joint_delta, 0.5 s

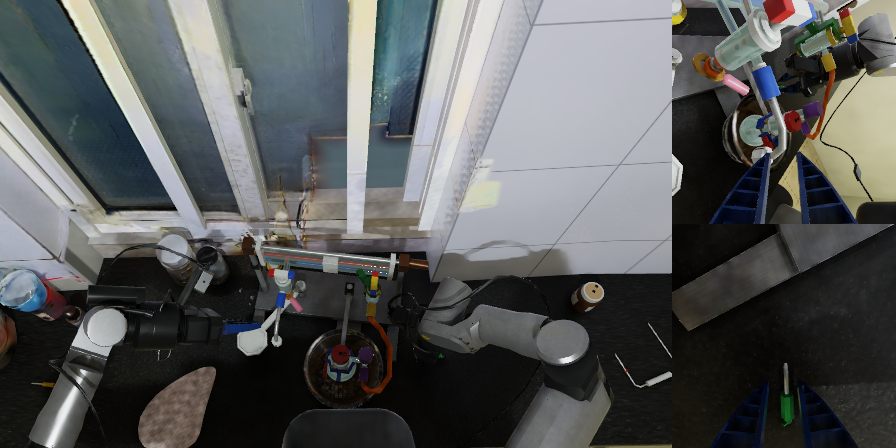R joints -82 -60 101 -96 97 -54 91, 364 -230 24, 3 -1 -100, 84 -54 3, 23. L joints -18 64 -5 -102 122 72 97, 357 156 258, 12 -89 -45, -40 -46 79, 20. Camera 45 -24 1316, 45 1 -89, -1 -100 -2

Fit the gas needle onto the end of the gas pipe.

R501516505515506501502499 L500500500500500500500501
